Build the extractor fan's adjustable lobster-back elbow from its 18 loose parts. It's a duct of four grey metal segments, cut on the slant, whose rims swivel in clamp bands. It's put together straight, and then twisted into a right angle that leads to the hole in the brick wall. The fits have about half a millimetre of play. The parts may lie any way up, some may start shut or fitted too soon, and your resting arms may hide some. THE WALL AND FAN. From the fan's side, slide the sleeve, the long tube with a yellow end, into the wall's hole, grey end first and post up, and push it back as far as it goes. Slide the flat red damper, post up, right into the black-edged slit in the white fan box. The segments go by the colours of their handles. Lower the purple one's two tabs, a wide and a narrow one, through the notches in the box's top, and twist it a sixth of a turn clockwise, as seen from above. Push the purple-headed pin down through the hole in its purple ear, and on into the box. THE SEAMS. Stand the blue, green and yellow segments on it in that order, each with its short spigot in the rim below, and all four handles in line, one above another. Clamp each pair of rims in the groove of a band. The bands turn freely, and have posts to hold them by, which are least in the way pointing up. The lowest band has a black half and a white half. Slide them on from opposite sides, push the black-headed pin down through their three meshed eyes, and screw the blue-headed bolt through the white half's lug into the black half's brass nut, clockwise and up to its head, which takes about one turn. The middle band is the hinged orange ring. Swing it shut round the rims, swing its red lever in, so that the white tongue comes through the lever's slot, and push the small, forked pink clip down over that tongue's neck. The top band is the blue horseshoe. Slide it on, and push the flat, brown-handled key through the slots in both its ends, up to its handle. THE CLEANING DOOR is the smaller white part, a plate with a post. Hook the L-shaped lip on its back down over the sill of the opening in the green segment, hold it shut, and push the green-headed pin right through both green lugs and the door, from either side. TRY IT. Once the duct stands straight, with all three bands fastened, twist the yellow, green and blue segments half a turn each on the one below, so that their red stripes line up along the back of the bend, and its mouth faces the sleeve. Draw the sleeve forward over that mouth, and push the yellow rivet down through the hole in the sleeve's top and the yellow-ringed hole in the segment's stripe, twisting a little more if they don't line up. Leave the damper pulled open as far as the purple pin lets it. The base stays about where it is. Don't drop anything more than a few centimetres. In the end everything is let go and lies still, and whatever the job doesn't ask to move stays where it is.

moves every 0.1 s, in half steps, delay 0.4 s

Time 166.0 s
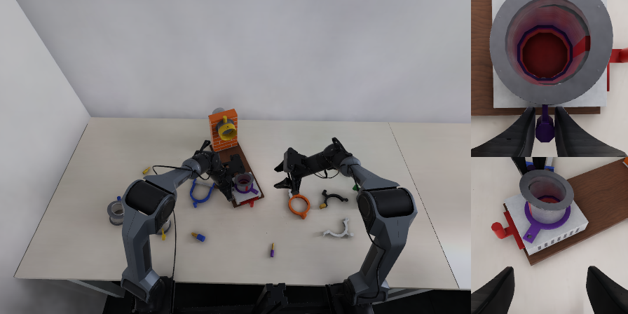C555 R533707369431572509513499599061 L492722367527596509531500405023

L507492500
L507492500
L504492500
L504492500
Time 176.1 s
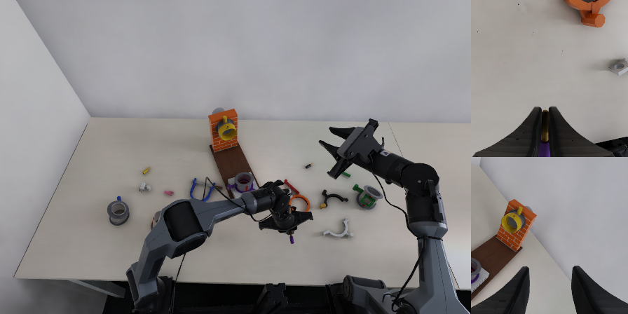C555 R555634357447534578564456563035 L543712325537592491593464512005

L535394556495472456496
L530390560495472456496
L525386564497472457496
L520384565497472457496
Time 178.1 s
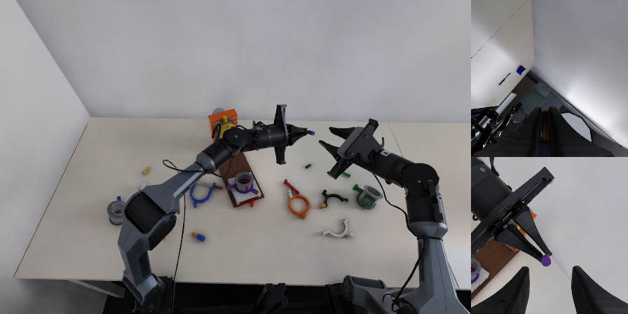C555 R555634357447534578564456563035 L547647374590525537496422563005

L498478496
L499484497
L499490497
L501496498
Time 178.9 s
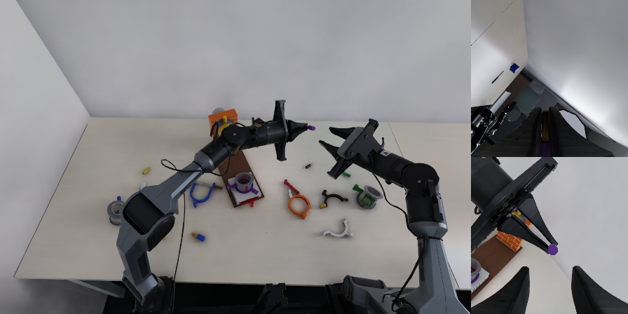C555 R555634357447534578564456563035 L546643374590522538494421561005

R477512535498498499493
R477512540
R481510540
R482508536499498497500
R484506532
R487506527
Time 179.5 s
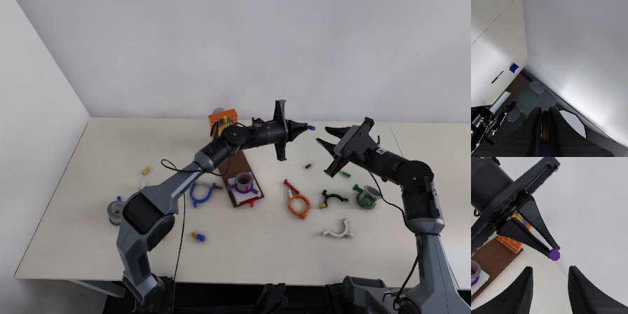C555 R552635361446534577563456564029 L546643373590522538494421561005

R488504523
R489504521
R488504518
R490504520
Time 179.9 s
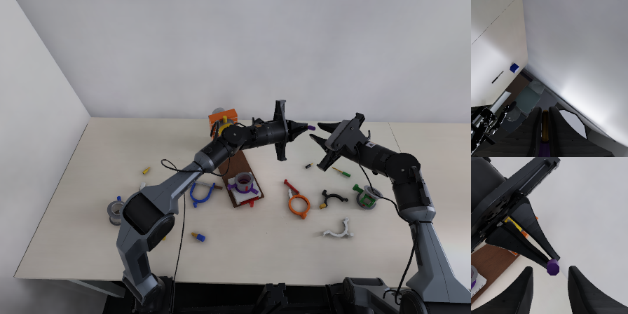C555 R550637365445535576562456565029 L546643373590522538494421561005

R490504520
R492502516
R493500510
R496500507
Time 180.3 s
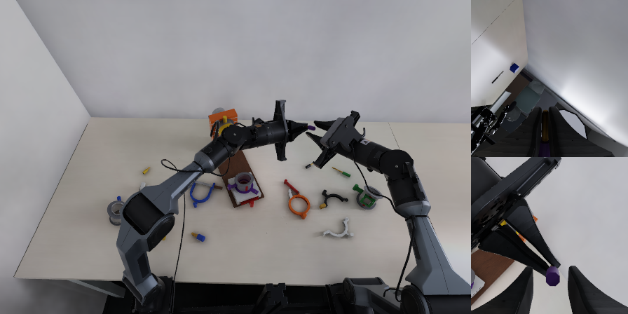C555 R548638367445535576562456565029 L546643373590522538494421561005

R498500506
R498498506
R498500506
R498500503
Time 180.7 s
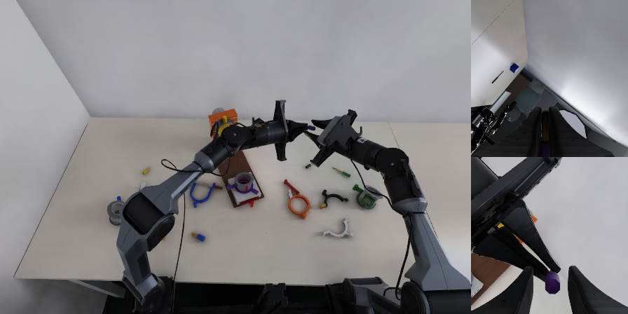C555 R547638368445535576562456565029 L546643373590522538494421561005

hold
hold
hold
R499498502500500500472
R500500500500500500472
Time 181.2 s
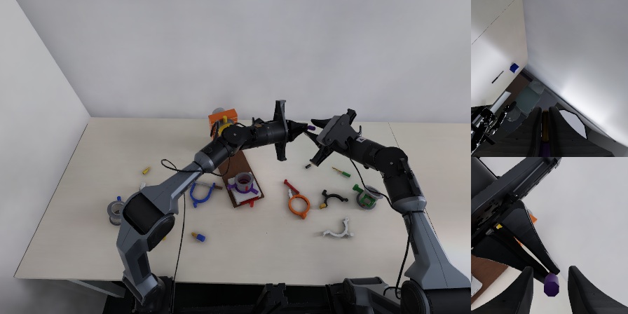C555 R547638369446535576562455565029 L546643373590522538494421561005

R500500500500500500486
R500500500500500500491
R500500500500500500491
R500502500500500500491
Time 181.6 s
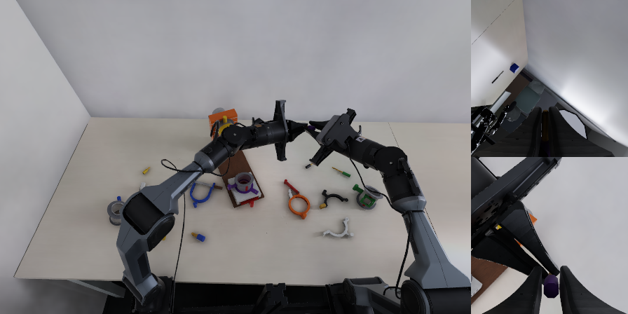C555 R547638369446535576562455565011 L546643374590522538494421561005

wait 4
L500500500502502501516
L500500500502502501516
L500500500500500500511
hold
hold
hold
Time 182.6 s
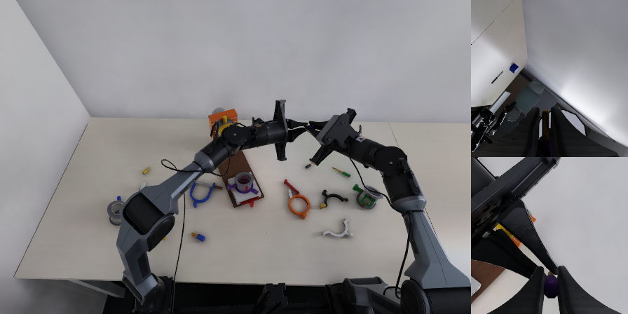C555 R547638369446535576562455564011 L546642374590522538494420560019

hold
hold
hold
hold
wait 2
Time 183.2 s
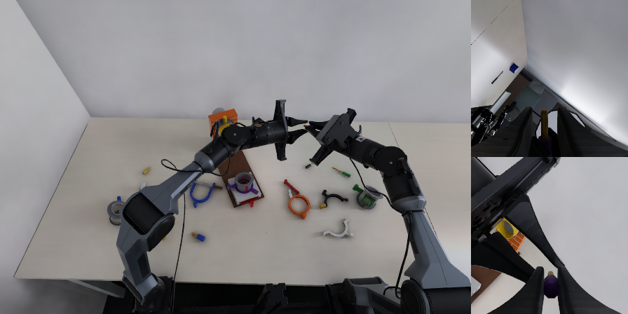C555 R547638369446535576562455565011 L546642374590522538494421561019

L472498489
L445494479501500503500
L449494479
L447512501507496512500
L444538516512492522500
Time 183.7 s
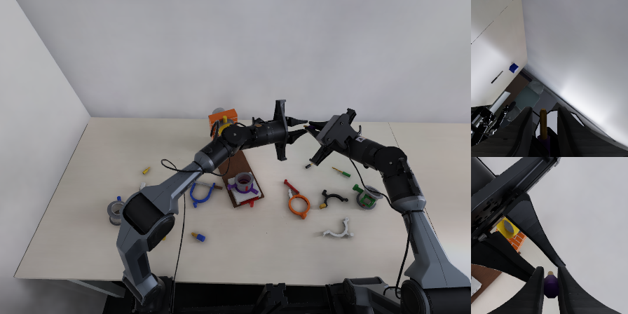C555 R547638369446535576562455565011 L545643372590522538494421561019

L449548520514490523500
R487520506491498499491 L449556527518490528500
R475542513482494498491 L448560533520488532500
R475544513482494498491 L455548533518488528500
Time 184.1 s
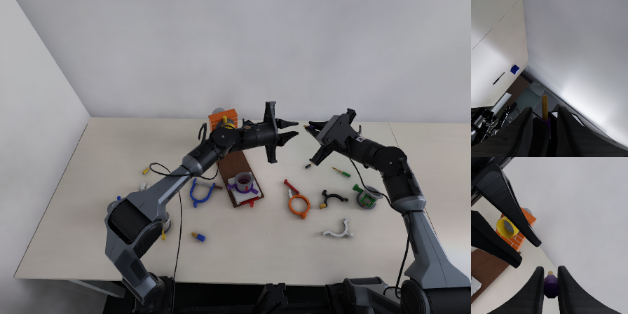C555 R547638369446535576562455565011 L537643371588525540496420560019

R472554513479494496491 L452546533518488528506
R466560512474492495491 L450546532519488529506
R465560510473492494491 L452544531519490526500
R463564509472492491491 L449544531519490526500
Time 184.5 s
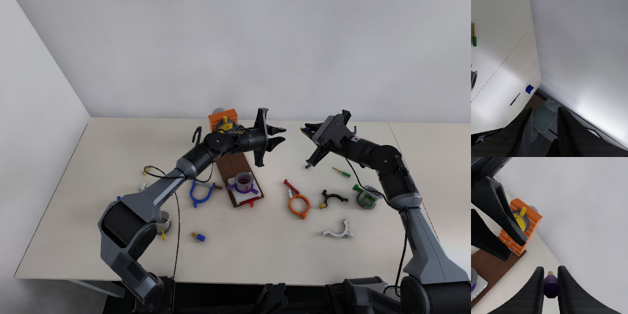C555 R544645371444542572560460569011 L530653375581536545508415553021

R461568505472494491491 L447544530519492529500
R463564505475494491491 L448540528519492529500
R463566502473494490491 L445540526521494530500
R464568500474494488491 L443540525523494531500
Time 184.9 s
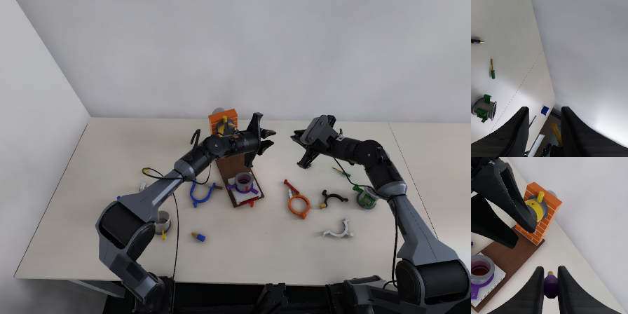C555 R538656373443553562556470577011 L523661378574544551519414547025

R465564499476494489491 L447536523521494530500
R467568495475494486491 L447534523521496530506
R466570494474496485491 L445534522521496530506
R468566494477496485491 L448530521520498527500
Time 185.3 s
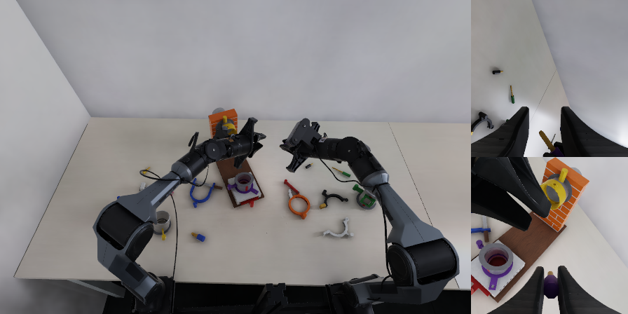C555 R531668373444565552552479583011 L515668381566550556532414539025

R470568490478496483491 L446528520522500529500
R472570489478496483491 L446528520523500531500
R473566490480496483491 L450524518522500529500
R473568487480498483491 L450522518524502530505
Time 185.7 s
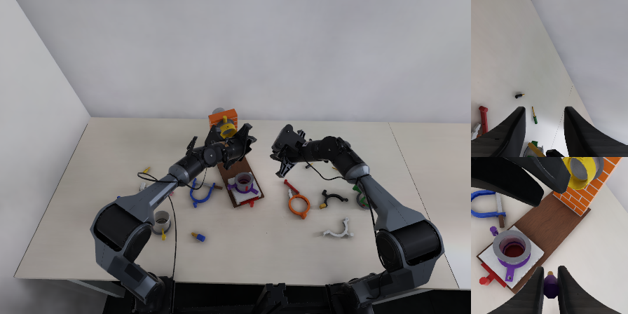C555 R526679372448575541549487586011 L509674383558554561544416533031

R474570485480498480491 L449520517524502530505
R477566485481498481491 L452516514522502529500
R478568483483498479491 L456506519529502526500
R479570481484498477491 L459496523531502522500
